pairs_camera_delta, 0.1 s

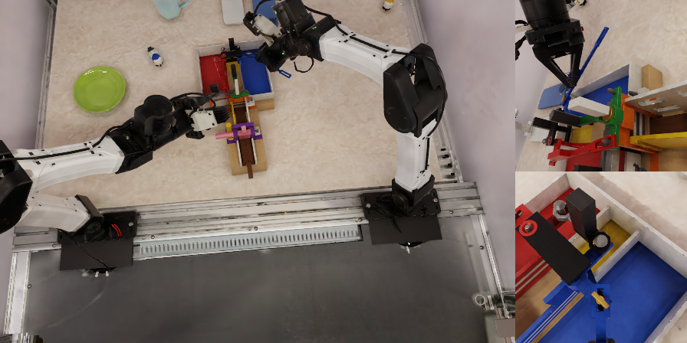R 5 -312 937, -59 -6 81, 58 -73 37, 7. L -108 -167 845, 67 -51 53, 28 84 46, 37. Camera 912, 0 -28 -96

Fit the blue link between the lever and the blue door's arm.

R: position x=-1 y=+0 z=-1 rotation rx=-0.7 ry=+3.2 rz=+5.2 grip=-7 | L: grip=+1
